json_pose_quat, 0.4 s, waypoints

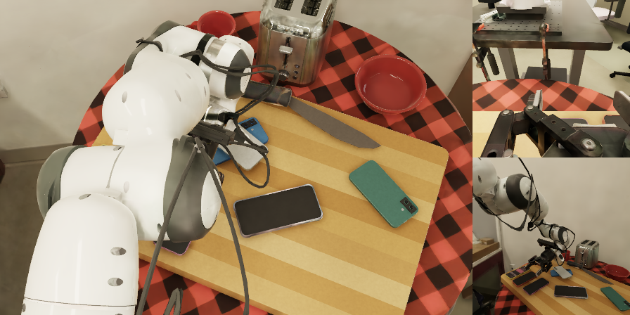R 429 155 151, -94 -5 -35, -5 100 -1, 88. Camera 98 -146 1146, 43 21 -88, 44 -90 0
{"arm": {"position": [0.429, 0.155, 0.151], "rotation": [0.572, 0.017, -0.820, 0.018], "gripper": 0.088}}

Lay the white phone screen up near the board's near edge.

{"arm": {"position": [0.436, 0.153, 0.179], "rotation": [0.568, 0.009, -0.823, 0.011]}}
